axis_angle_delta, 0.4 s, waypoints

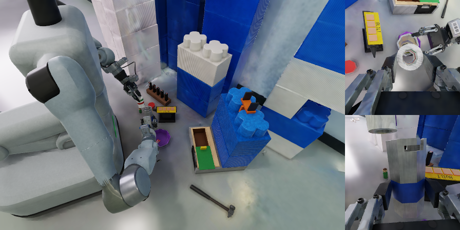R 252 33 160, 24 91 -33, 97 -22 11, 52. L 222 96 274, 40 -51 -76, -48 -83 30, 40. Camera 160 -642 1022, 21 58 -79, 94 -35 0

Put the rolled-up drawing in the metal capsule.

right position: 0.0 0.0 0.1; rotation: 0.49 -0.59 -0.64 0.2; gripper: 1.2
left position: 2.3 -1.4 0.1; rotation: -0.24 -0.62 0.74 0.1; gripper: 2.9
